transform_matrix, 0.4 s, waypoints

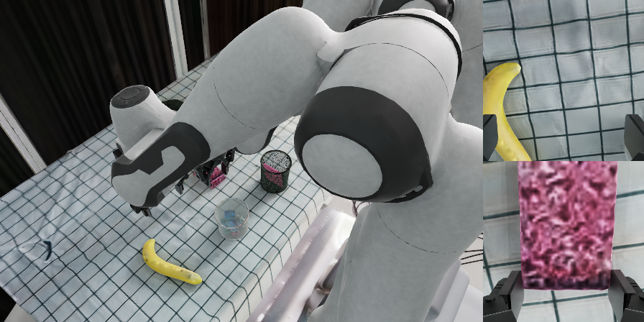R 503 113 37, -2 2 -100, -11 -99 -2, 55. L 477 312 153, 0 0 -100, -9 -100 0, 85. Camera 18 548 880, 42 -48 -77, -75 -66 -1
right matrix: 0.994 -0.107 -0.019 0.503 -0.106 -0.994 0.023 0.113 -0.021 -0.021 -1.000 0.037; gripper: 0.055
left matrix: 0.996 -0.090 -0.004 0.477 -0.090 -0.996 -0.004 0.312 -0.004 0.004 -1.000 0.153; gripper: 0.085

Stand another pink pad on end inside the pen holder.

right matrix: 0.844 -0.474 -0.252 0.488 -0.366 -0.851 0.377 0.100 -0.393 -0.226 -0.891 0.147; gripper: 0.015
left matrix: 0.996 -0.084 -0.006 0.477 -0.084 -0.996 0.005 0.312 -0.007 -0.005 -1.000 0.153; gripper: 0.084
